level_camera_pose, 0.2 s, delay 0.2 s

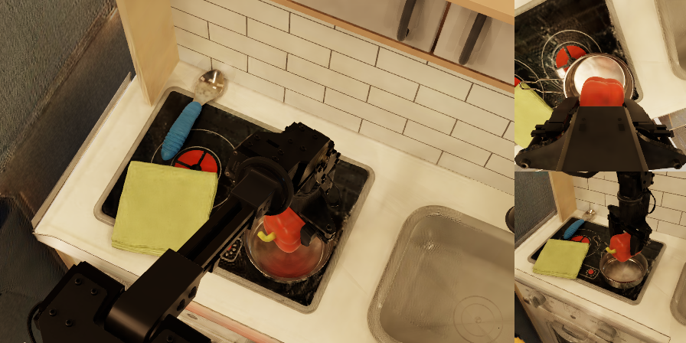R 38 773 307, 0 100 0, 67 0 -74, 43. Camera 865, 0 91 42, 100 0 0
R509693327500600500567500426043

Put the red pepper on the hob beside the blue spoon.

R509693328501600500568499426030
